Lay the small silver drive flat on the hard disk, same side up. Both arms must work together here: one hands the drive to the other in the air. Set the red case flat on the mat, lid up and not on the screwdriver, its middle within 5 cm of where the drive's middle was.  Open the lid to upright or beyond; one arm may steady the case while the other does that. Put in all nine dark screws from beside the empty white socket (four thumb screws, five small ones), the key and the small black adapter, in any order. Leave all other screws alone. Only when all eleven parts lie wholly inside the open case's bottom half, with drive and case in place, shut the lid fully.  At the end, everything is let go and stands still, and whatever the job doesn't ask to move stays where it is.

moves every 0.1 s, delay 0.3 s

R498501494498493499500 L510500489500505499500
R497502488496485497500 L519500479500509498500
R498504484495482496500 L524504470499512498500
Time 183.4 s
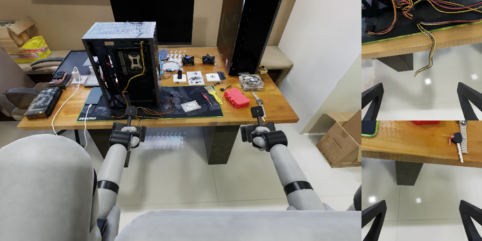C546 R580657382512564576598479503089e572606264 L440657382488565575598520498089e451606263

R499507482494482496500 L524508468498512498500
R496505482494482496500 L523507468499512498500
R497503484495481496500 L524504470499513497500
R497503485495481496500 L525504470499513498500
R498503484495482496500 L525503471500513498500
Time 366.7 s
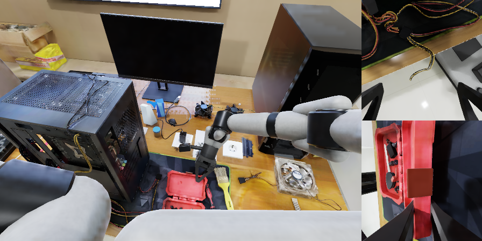C546 R518658322465573442511565575018e573559300 L418649279529586541581500442089e412525259

R501488495519500497500
R505489496519501496500
R505490495519501496500
R505490494519501496500
R505491494519501496500
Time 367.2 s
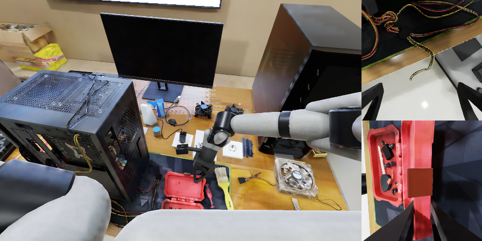C546 R516655320467585458511548587018e580556298 L418649279529586541581500442089e412525259

R504491493519501496500
R504492492519501497500
R502493491519501497500
R502495488518501497500
R501495487518500497500
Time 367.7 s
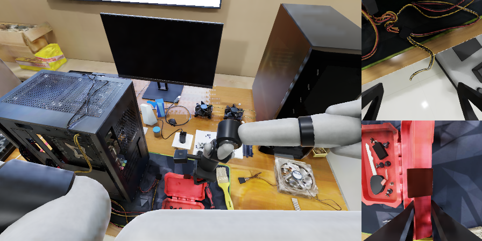C546 R516650317472596490514514598018e589553293 L418649279529586541581500442089e412525259

R500496487519500497500
R500497488519500497500
R500498488519500497500e509542474
R500498487519500497500e512558458
R500502483516501498500
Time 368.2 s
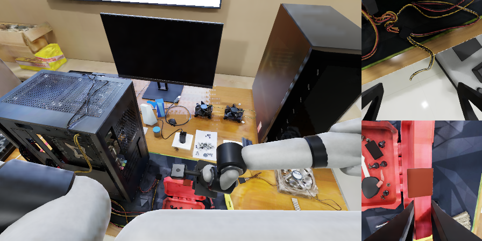C546 R516647312477594527514476596018e593561286 L418649279529586541581500442089e412525259

R500504480514501498500
R499503483510501498540e500529469
R499505481504501499540
R499506479498500500540
R500506480496500500540
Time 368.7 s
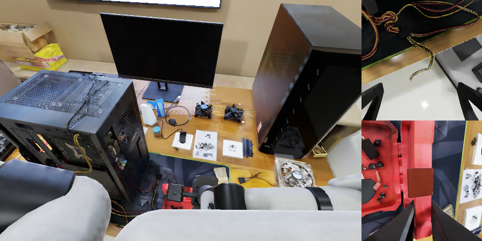C546 R515647307481584552512450586023e596579273 L418649279529586541581500442089e412525259

R499506480496500500530e500511482
R498507478496500500515e500513479
R498510474493500500500
R500509476493500500500
R500506478488500501500
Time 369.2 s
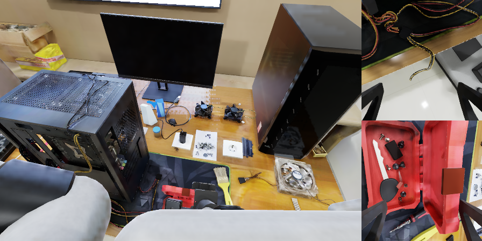C546 R513649297480584550512452587089e596585264 L418649279529586541581500442089e412525259

R499505476482500501500e502503491
R499505479481500501500e502502494
R500505485485501501500
R501507486487500501500
R501505491490500501500
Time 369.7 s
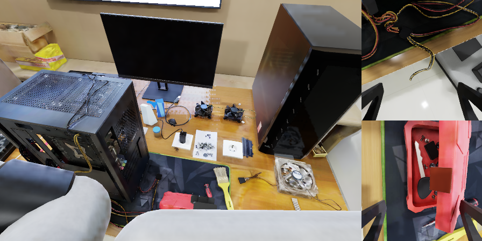C546 R512652287478592532513470594089e596588260 L418649279529586541581500442089e412525259

R501505492491500501500
R500504494492500501500
R500504495493500501500
R500505494493500501500
R501505495494500500500
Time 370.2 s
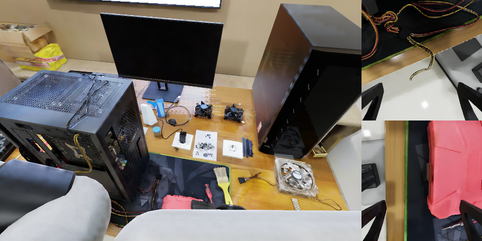C546 R512655281476596513514490599089e596588260 L418649279529586541581500442089e412525259

R501503497497500500500e500496506
Re500496506
R501499504
hold
hold
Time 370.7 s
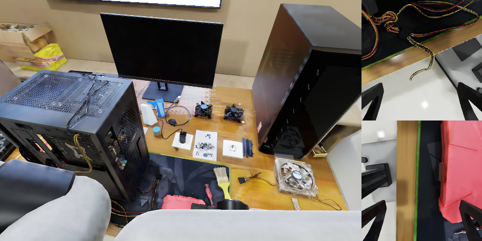C546 R512657279475597505514498599089e597587261 L418649279529586541581500442089e412525259

R500503501
R500506500
R500505500
R499504500
R499505500
R499505499
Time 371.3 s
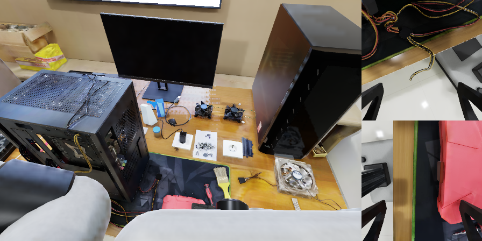C546 R512658279475597506514498599089e597587262 L418649279529586541581500442089e412525259

R500500500
R500500500
hold
hold
R500488499
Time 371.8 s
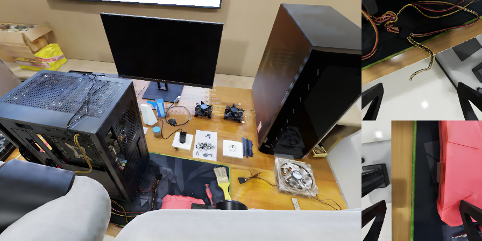C546 R512659279475597507514497599089e597586262 L418649279529586541581500442089e412525259

R500475499
R511476506
R525486515
R537493518
R534490518e526458510
R530491515e522458510
R528492518
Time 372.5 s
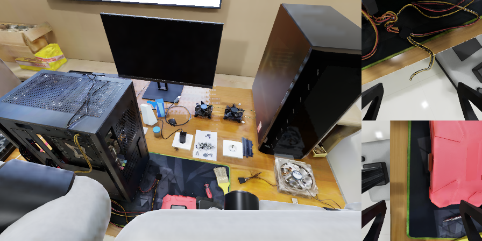C546 R519651284475597507514496599089e602579263 L418649279529586541581500442089e412525259

R524495514
R513497504
R509496503
R508495504e505481505
R510495506e505478506
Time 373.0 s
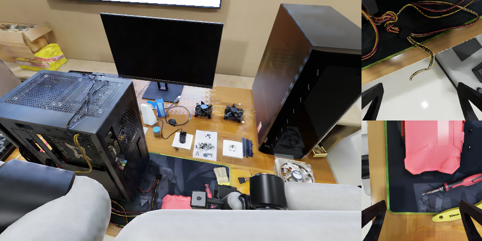C546 R530648290476597507514496599089e610565266 L418649279529586541581500442089e412525259

R511497507
R509497506
R508498503
R508498503
R507498502e502484504
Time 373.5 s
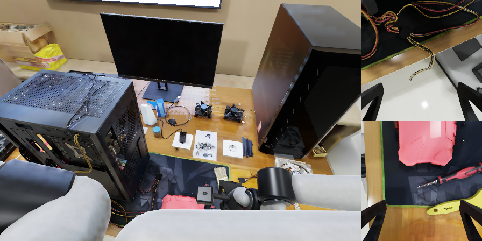C546 R533647292475597507514496599089e612558267 L418649279529586541581500442089e412525259

R505498501e500487504
R503498504
R500498504
R499499501
R499499501
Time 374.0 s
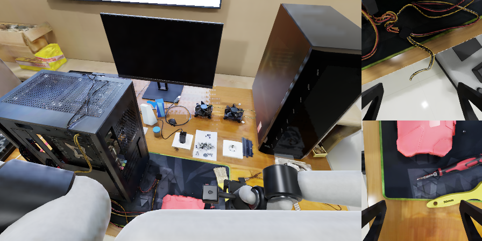C546 R536646292475597505514498599089e613554268 L418649279529586541581500442089e412525259

R499498502
R500498502
hold
hold
hold
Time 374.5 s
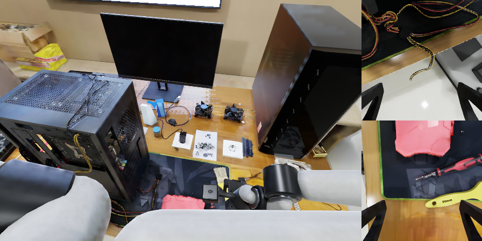C546 R536646292475597506515498599089e613554268 L418649279529586541581500442089e412525259

hold
hold
hold
hold
hold
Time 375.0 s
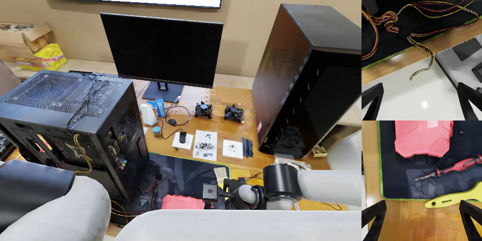C546 R536646293475597506514498599089e613554268 L418649279529586541581500442089e412525259

hold
hold
hold
hold
hold
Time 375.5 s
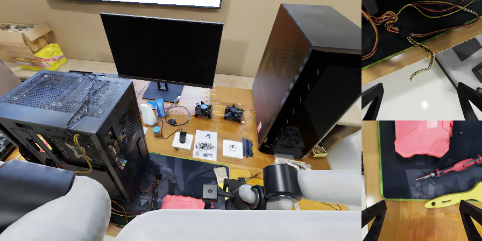C546 R536646293475597506514498599089e613554268 L418649279529586541581500442089e412525259

done
